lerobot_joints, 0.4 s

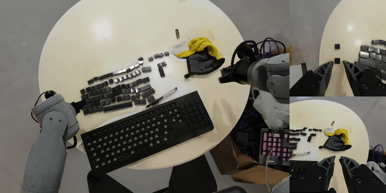R joints -114 33 71 -127 118 -4 -18, 378 -337 112, 57 5 -82, 9 -100 0, 17. L joints 80 -65 -66 -109 -97 46 86, 427 202 18, 41 11 -91, 28 -96 1, 26. Camera 105 24 798, 36 -11 -93, -30 -96 0
{"right_j1.pos": -113.7, "right_j2.pos": 33.1, "right_j3.pos": 70.8, "right_j4.pos": -126.9, "right_j5.pos": 118.2, "right_j6.pos": -3.8, "right_j7.pos": -18.2, "right_grip.pos": 21, "left_j1.pos": 80.2, "left_j2.pos": -64.6, "left_j3.pos": -66.4, "left_j4.pos": -108.9, "left_j5.pos": -96.8, "left_j6.pos": 45.7, "left_j7.pos": 86.0, "left_grip.pos": 33}

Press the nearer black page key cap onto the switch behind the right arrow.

{"right_j1.pos": -113.7, "right_j2.pos": 33.1, "right_j3.pos": 70.8, "right_j4.pos": -126.9, "right_j5.pos": 118.2, "right_j6.pos": -3.8, "right_j7.pos": -18.2, "right_grip.pos": 20, "left_j1.pos": 78.1, "left_j2.pos": -61.3, "left_j3.pos": -63.1, "left_j4.pos": -107.7, "left_j5.pos": -98.3, "left_j6.pos": 42.6, "left_j7.pos": 84.8, "left_grip.pos": 33}
